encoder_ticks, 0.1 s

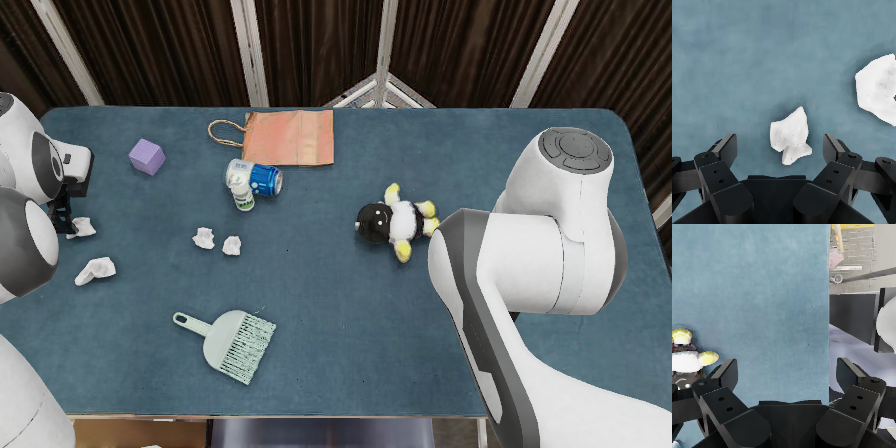R joints -1 -40 -1 -154 -1 111 45, 322 -261 304, -4 0 -100, -100 2 4, 85. L joints 23 30 1 -115 -1 144 67, 551 496 60, -1 -1 -100, -100 -5 1, 78. Camera 12 -42 1079, 46 1 -89, 4 -100 1
2038,1593,2036,298,2038,3317,2558,85,2312,2385,2055,739,2036,3688,2808,78

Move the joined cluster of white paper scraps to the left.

2038,1593,2036,298,2038,3317,2558,85,2313,2264,2060,684,2044,3625,2808,85
